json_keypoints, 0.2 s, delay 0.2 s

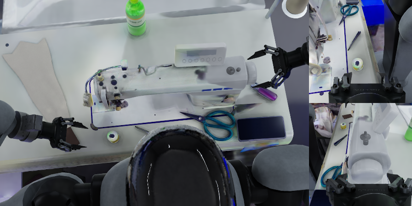R 339 -308 179, 0 74 -67, 100 -1 0, 91. L 201 231 112, -9 -66 -75, -99 14 0, 58. Camera -5 31 1259, 25 -3 -97, -10 -99 0
{"right": {"points": [338.6, -397.3, 259.1, 283.4, -307.7, 179.0, 394.3, -308.4, 178.6]}, "left": {"points": [212.4, 310.2, 201.4, 162.5, 236.9, 111.6, 240.1, 225.8, 111.8]}}

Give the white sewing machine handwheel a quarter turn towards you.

{"right": {"points": [338.2, -396.0, 258.3, 290.4, -306.9, 178.0, 385.4, -306.9, 177.7]}}
